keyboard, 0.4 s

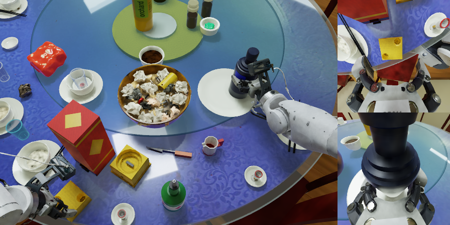R 275 767 637, -37 21 91, 92 0 38, 87. L -308 791 192, 22 93 30, 76 3 -65, 119. Camera 900, 0 85 52, 100 0 0

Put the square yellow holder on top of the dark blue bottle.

R> x40 L> a10 f7 k2 q1
